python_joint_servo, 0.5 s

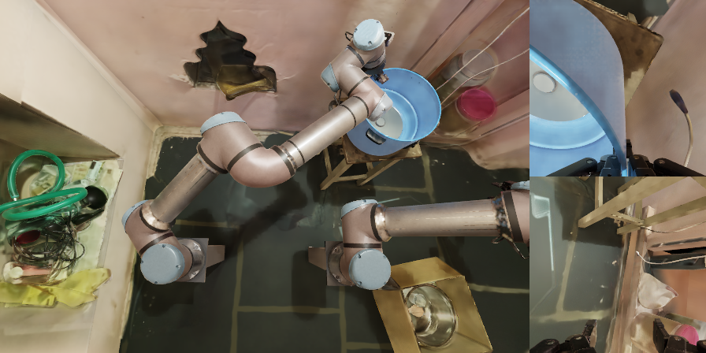R joints 0 -46 92 -128 -53 -10, 301 -951 620, 61 9 -79, 78 11 61, 61. L joints 38 -29 30 -122 -95 7, 689 -406 833, 24 -47 -85, 87 50 -3, 5. Camera 72 -2 1626, 26 1 -97, 2 -100 -1
right.servo_j([0.006, -0.807, 1.598, -2.240, -0.919, -0.170])
right.gripper.move(0.061)
left.servo_j([0.657, -0.499, 0.519, -2.131, -1.662, 0.116])
left.gripper.move(0.005)

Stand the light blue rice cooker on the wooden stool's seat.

right.gripper.move(0.060)
left.servo_j([0.675, -0.477, 0.498, -2.122, -1.692, 0.119])
left.gripper.move(0.042)
